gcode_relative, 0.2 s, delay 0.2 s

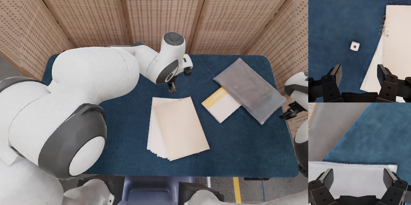R 454 -625 99, 2 -3 -100, -73 69 -3, 74. L 547 -53 102, 0 -3 -100, -94 -35 1, 54. Camera 154 -17 858, 36 4 -93, 9 -100 -1

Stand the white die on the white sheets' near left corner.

T1 G91 G1 X2.3 Y-4.9 Z-2.8 A0.0 B0.2 C-0.7 S74.4
T2 G91 G1 X2.7 Y-4.1 Z-2.9 A0.0 B0.0 C0.4 S53.5
